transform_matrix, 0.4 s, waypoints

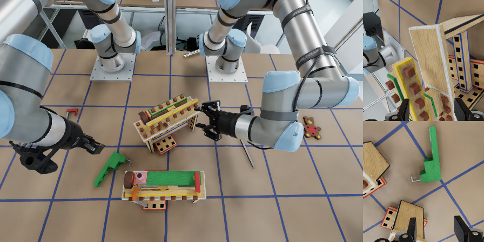R 650 -234 277, -22 13 -97, -52 -85 0, 50. L 541 114 268, -52 -64 -57, 65 13 -75, 59. Camera 869 24 809, -50 5 -87, 2 100 4
right matrix: 0.826 -0.520 -0.218 0.650 -0.504 -0.854 0.130 -0.234 -0.254 0.002 -0.967 0.277; gripper: 0.050
left matrix: -0.553 0.650 -0.521 0.541 0.758 0.134 -0.638 0.114 -0.345 -0.749 -0.566 0.268; gripper: 0.059

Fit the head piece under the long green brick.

right matrix: 0.884 -0.403 -0.236 0.682 -0.392 -0.915 0.094 -0.280 -0.254 0.009 -0.967 0.123
left matrix: -0.163 0.898 -0.408 0.541 0.937 0.011 -0.349 0.139 -0.309 -0.440 -0.843 0.277; gripper: 0.058
